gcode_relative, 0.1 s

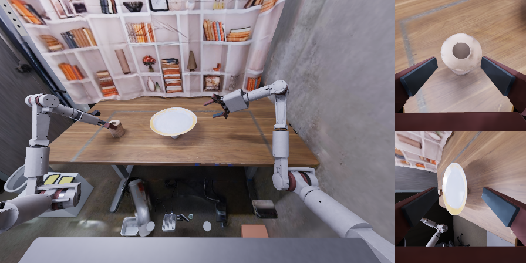R 696 -58 193, 36 75 -55, -5 -58 -82, 76. L 713 503 77, 55 -25 -80, -42 -91 0, 77. Base. Head 0 42. Camera 110 2 570, 75 0 -66, 0 -100 0

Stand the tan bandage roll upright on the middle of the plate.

T1 G91 G1 X0.0 Y0.0 Z0.0 A0.0 B0.0 C0.0 S77.8
T2 G91 G1 X1.3 Y-0.3 Z-1.9 A0.0 B0.0 C0.0 S77.7
